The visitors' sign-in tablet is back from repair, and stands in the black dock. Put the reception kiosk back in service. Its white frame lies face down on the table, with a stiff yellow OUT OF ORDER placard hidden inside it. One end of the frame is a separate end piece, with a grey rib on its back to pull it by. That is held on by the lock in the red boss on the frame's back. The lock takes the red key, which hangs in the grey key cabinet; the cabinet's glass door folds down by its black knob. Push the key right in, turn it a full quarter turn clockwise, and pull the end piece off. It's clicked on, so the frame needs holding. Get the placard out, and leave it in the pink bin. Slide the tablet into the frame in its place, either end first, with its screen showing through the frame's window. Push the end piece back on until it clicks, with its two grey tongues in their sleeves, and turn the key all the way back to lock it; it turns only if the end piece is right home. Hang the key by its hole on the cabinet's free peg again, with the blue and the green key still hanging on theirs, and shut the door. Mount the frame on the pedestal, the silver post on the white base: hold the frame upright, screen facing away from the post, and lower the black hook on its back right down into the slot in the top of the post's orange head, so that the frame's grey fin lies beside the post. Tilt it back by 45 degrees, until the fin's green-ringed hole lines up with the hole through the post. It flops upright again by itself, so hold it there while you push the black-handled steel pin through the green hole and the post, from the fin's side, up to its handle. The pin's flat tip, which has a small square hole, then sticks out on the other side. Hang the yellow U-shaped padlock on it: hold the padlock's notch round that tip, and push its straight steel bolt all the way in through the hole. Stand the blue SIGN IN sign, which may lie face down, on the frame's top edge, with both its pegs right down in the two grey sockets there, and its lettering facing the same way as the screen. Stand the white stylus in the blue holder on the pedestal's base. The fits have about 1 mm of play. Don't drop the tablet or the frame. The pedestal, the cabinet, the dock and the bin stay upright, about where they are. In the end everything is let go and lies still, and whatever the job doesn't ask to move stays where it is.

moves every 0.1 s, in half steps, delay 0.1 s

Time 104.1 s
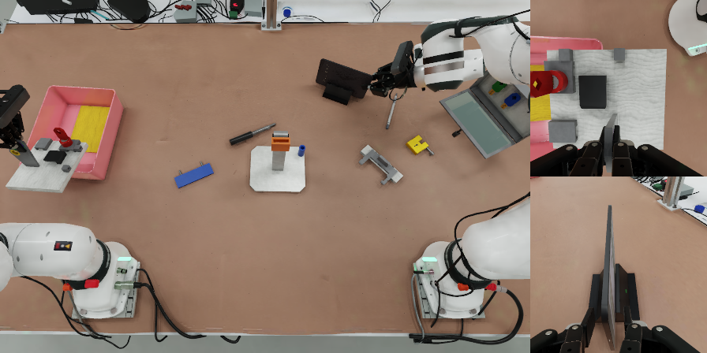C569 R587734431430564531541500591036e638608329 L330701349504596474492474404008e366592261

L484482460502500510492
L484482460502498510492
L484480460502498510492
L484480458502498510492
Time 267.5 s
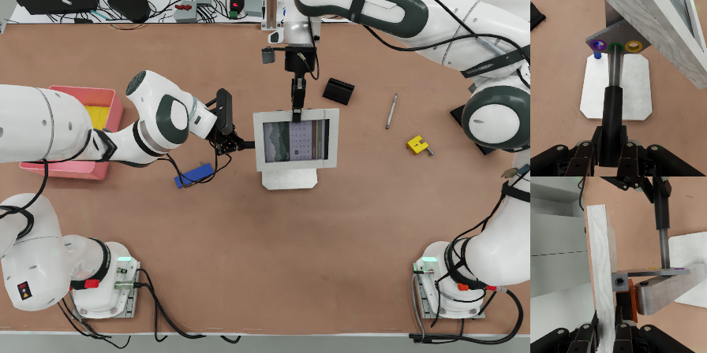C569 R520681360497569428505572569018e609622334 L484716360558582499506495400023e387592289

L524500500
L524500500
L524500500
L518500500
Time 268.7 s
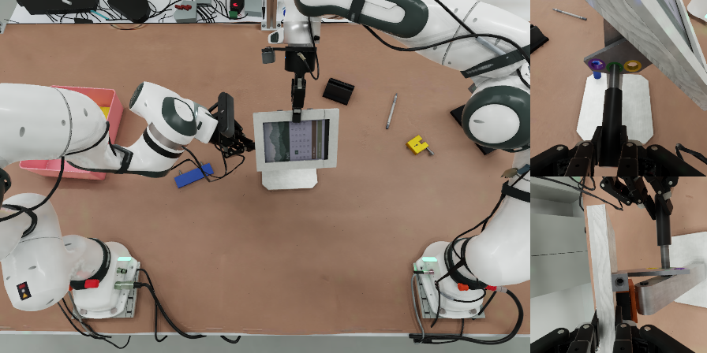C569 R520681360497569428505572569018e609622334 L490717360571571501506495400023e392593291

L496490502498502482490
L498490502496500492490
L502490502496500498490
L504490502496500502490
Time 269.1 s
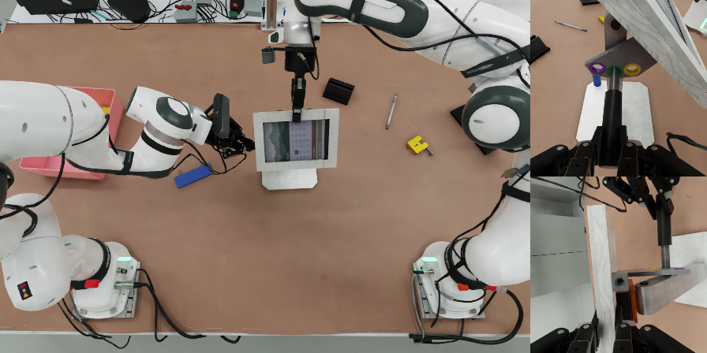C569 R520681360497569428505572569018e609622334 L490717360574567501505495400023e392593292

L504490502
L504490502
L502492500
L500494500
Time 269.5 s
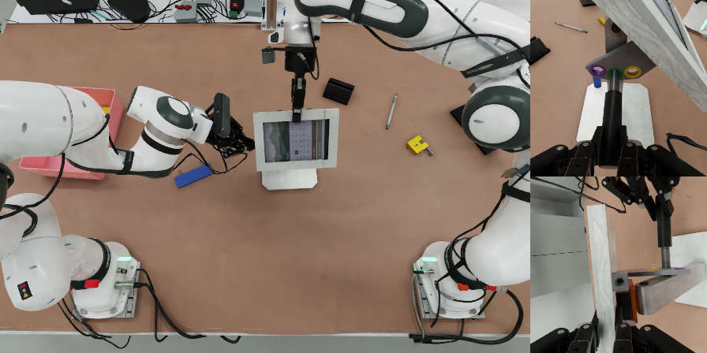C569 R520681360497569428505572569018e609622334 L491716360574567500506494400023e392593291

L498496500
L498496500
L496498500
L496498500
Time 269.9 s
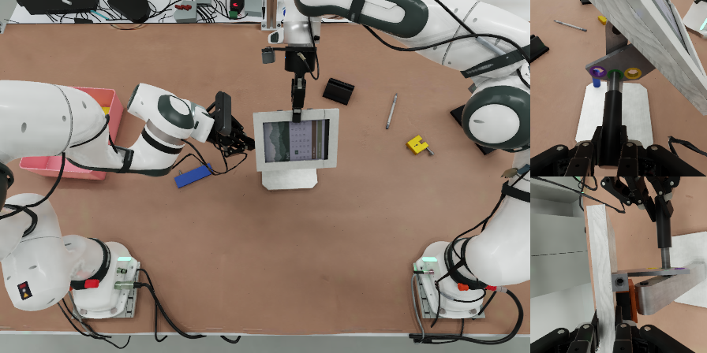C569 R520681360497569428505572569018e609622334 L491716360573568499505493400023e392593291

L496498500
L496498500
L496498500
L496498500
L496498500
L496498500
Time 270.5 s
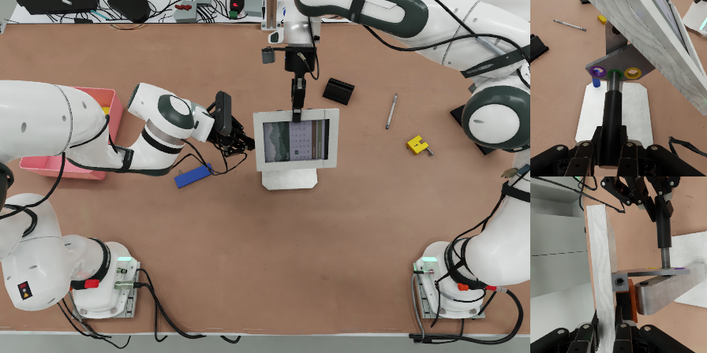C569 R520681360497569428505572569018e609622334 L491716360573568499505493400023e392593291

L496498500
L496498500
L496498498
hold
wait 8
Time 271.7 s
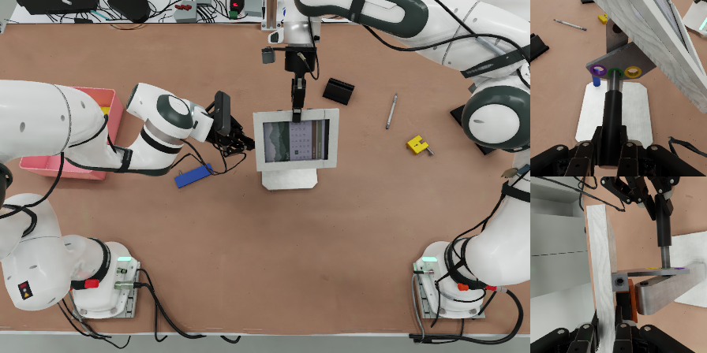C569 R520681360497569428505572569018e609622334 L491716360573568499506493400023e391593291

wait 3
L508498500
L514498500
L518498500
L524498500
L530498500
L532500502
L534502502
L538504502
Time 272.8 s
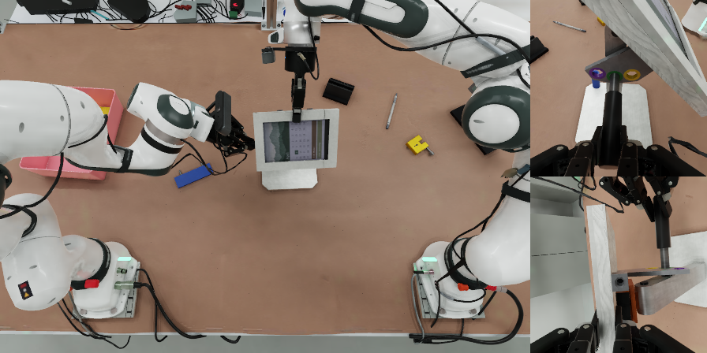C569 R520681360497569428505572569018e609622334 L492715360574568499505493400023e391593291

L538506502
L542508502
L548508502
L550508502
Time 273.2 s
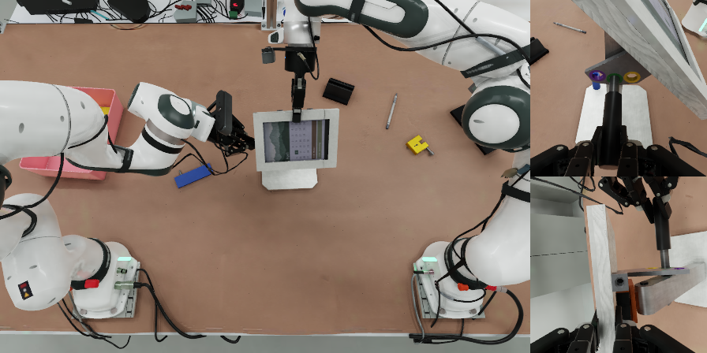C569 R520681360497569428505572569018e609622334 L492714360574568500505494400023e391593291

L554508502
L500500500
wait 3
L504500500
L510500500
L514500500
L520500500
L524500500
L528500500
L534500502
L538500502
L542500502
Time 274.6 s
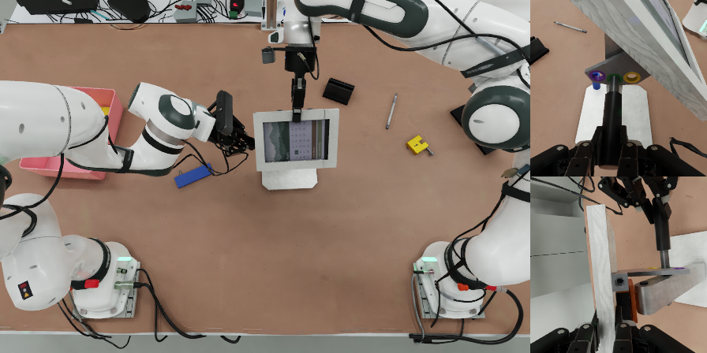C569 R520681360497569428505572569018e609622334 L492714360573568500506493400023e392593291

L548500502
L552500502
L554500502
L558500504
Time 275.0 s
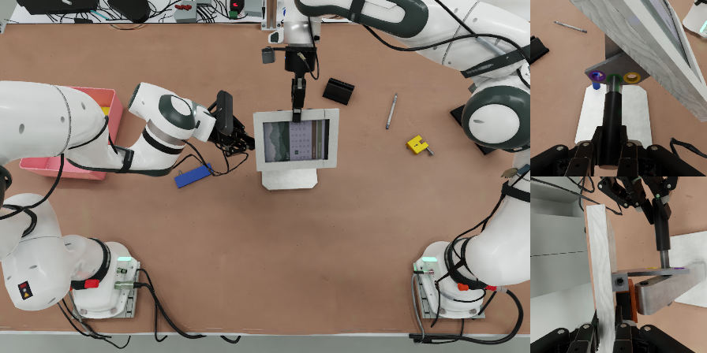C569 R520681360497569428505572569018e609622334 L492714360573568500506493400023e392593291

L562500504
L564500504
L500500500
L500500500
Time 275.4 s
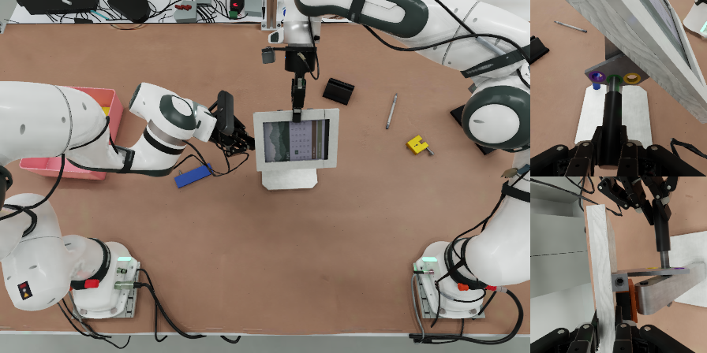C569 R520681360497569428505572569018e609622334 L493714360573568500506493400023e392593291

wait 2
L506498498
L510496498
L516494498
L522494498
L528494498
L530494498
L536494498
L542494498
L544494498
L550494498
L556492498
L558492498
L564492498
L568492498
L572492498
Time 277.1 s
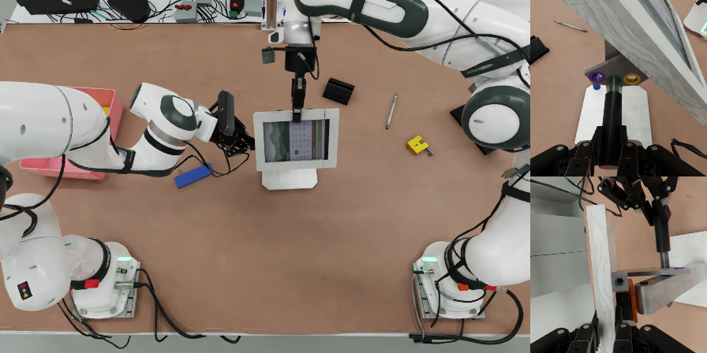C569 R520681361497569428505572569018e609622334 L493714360573568500507493400023e392593291

L574490498
R496500498 L572490498
R496500498 L570490498
R496500496 L568490498
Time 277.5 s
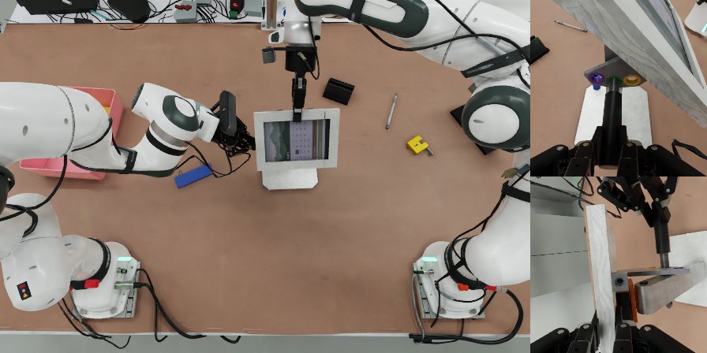C569 R521681361497569428506572569018e609622335 L494714360573569500507493400023e393593291

R496500496 L566490498
R496500496 L566490498
R496500496 L564490498
R496500496 L564490498
R496500496 L562490498
R496500496 L562490498
R496500496 L562490498
R496500496 L562494498
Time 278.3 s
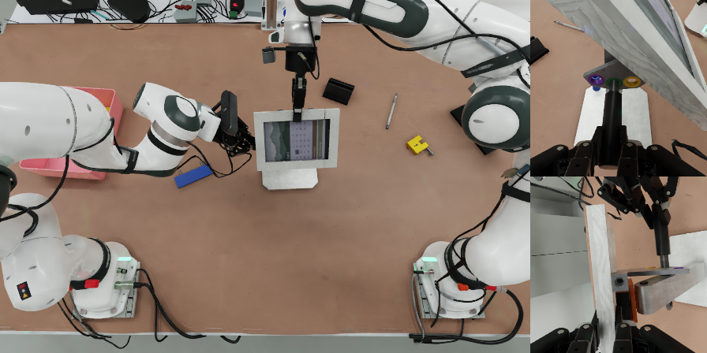C569 R521681361497569428506572569018e609622335 L495714360573569500507493400023e393593291

R496500496 L562496500
R496500496 L560498500
R496500496 L560500502
R496500496 L560504502
R496500496 L558506504
R496500496 L556506502
R496500496 L554506502
R496500496 L552504502
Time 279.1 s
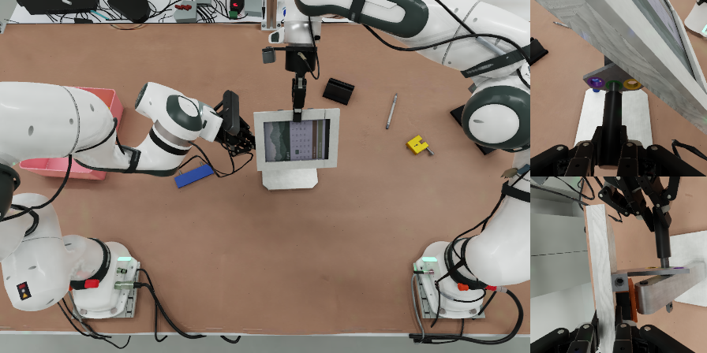C569 R521681361497569428506572569018e609622335 L496714360573569500506494400023e394593292

R496500496 L550504502
R496500496 L550504502
R496500496 L546504502
R496500498 L536504502
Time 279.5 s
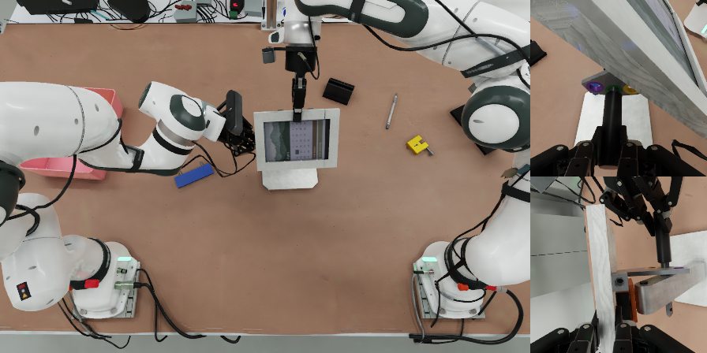C569 R521681361497569428506572569018e609622335 L500715361573568499505494400023e396594292

R496500498 L520504500
R494500498 L514500500
R494500496 L514498500
R494500496 L514498500
R494500496 L510498500
R494500496 L504498500500500500490
R494500496
R494500496
R494500496
R494500496
R494500496
R494500496
R494500496
R494500496
R494500496500500502527
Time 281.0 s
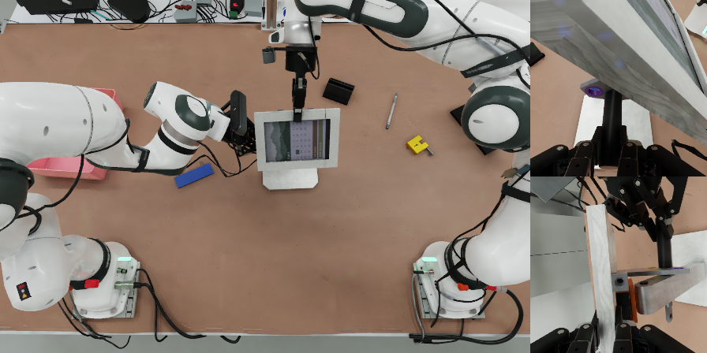C569 R521681361498569428506572569018e609622334 L501715361573569499505494400023e398594293

R494500496500500502527
R494500496500500502527
R494498496500500504520 L504498498
R496492494500498504506 L504498498
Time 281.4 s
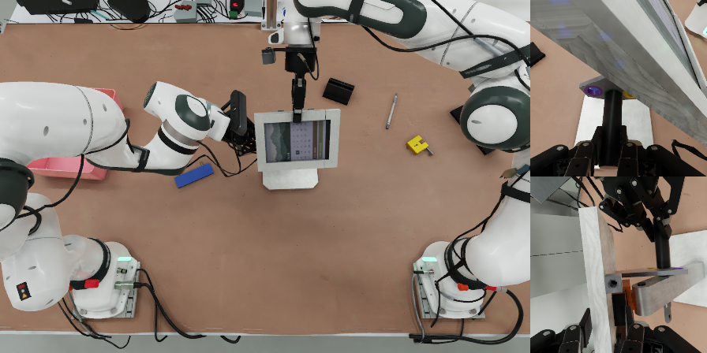C569 R520682361498570428506572569045e609622334 L501715361573569499505494400023e398594293

R500490494 L504498498
R502488496 L504498498
R502488496 L504498498
R502488496 L504498498
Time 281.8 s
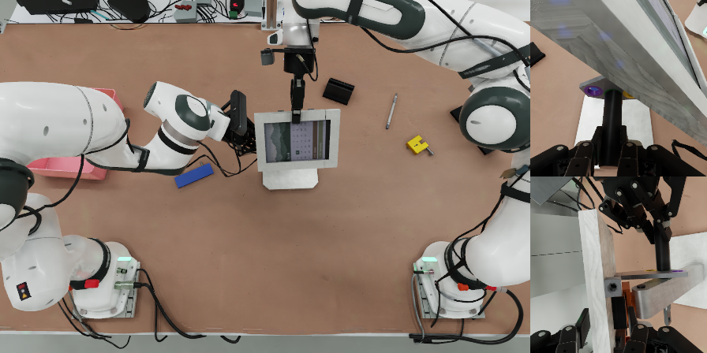C569 R520682361498570428505572569045e609622334 L501715361573569499505494400023e398594293

R502488496 L504498498
R502490496 L504498498
R502490496 L504498498
R502494496 L504498498
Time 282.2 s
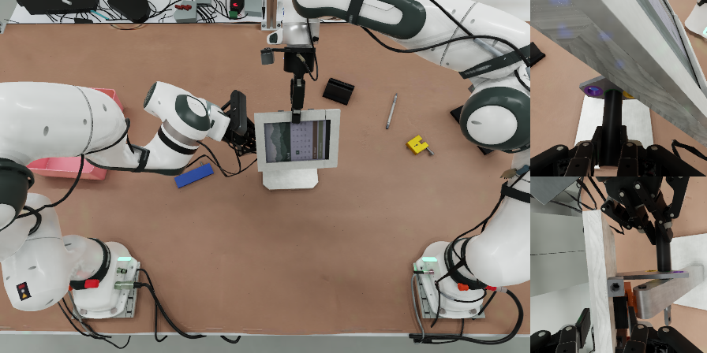C569 R520681361497570429504571570045e609622334 L501715361573569499505494400023e398594293

R504496498 L504498498
R504482514 L504498498
R506466532 L504498498
R504446552 L504498498
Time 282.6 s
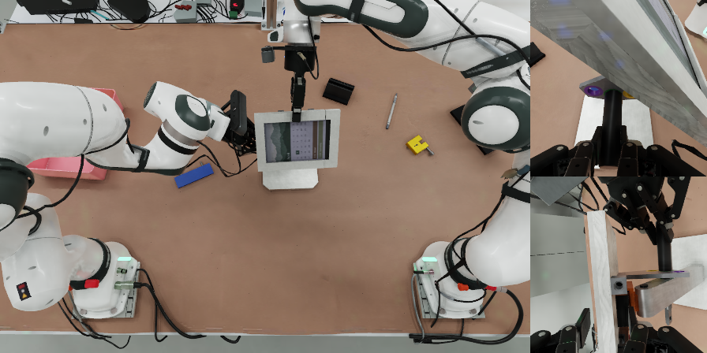C569 R521679361497570429504572570045e609623335 L501715361573569499505494400023e398594293

R498440568 L504498498
R492462562 L504498498
R488476566502508500500 L504498498
R488500556504508498500 L504498498
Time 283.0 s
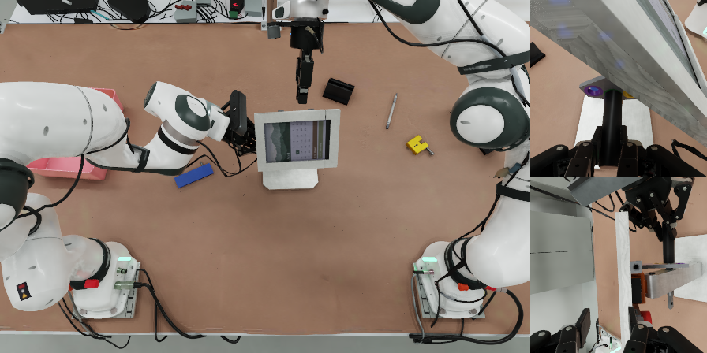C569 R522667367495569428501572569045e606627337 L501715361573569499505494400023e398594293

R490514544504508496500e428614518 L504498498
R492522530504506492500e438594512 L504498498
R488526516504504492500e450574506 L504498498
R486524504506500494500 L504498498
